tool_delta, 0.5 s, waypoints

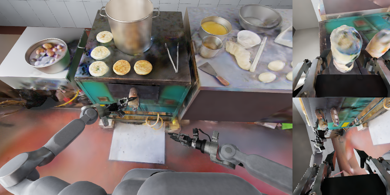R 141 809 187, -82 42 38, 38 91 -18, 49. L -76 812 422, 85 23 47, -27 96 1, 57. Camera 948, 0 88 48, 100 0 0

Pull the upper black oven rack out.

R500500500500500500501 L559497468501501500491
